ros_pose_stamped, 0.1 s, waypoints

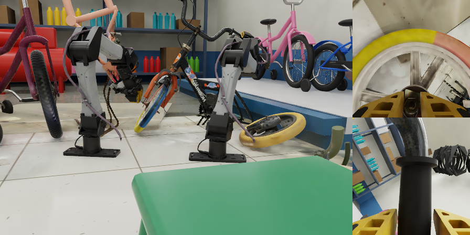R 522 -342 447, 74 34 58, -38 -50 78, 34. L 344 136 154, 51 -21 -84, 78 -30 55, 15. Camera -1040 -187 361, 97 10 -20, 10 -99 1
right_pose: {position: {x: 0.5219, y: -0.3420, z: 0.4467}, orientation: {x: 0.300, y: 0.344, z: 0.813, w: 0.361}}
right_gripper: {position: 0.0343}
left_pose: {position: {x: 0.3443, y: 0.1358, z: 0.1543}, orientation: {x: 0.790, y: 0.542, z: 0.154, w: 0.242}}
left_gripper: {position: 0.0148}

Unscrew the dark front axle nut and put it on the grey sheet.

right_pose: {position: {x: 0.5134, y: -0.3432, z: 0.4385}, orientation: {x: 0.338, y: 0.361, z: 0.777, w: 0.389}}
right_gripper: {position: 0.0000}
left_pose: {position: {x: 0.3355, y: 0.1451, z: 0.1477}, orientation: {x: 0.786, y: 0.546, z: 0.162, w: 0.240}}
left_gripper: {position: 0.0000}
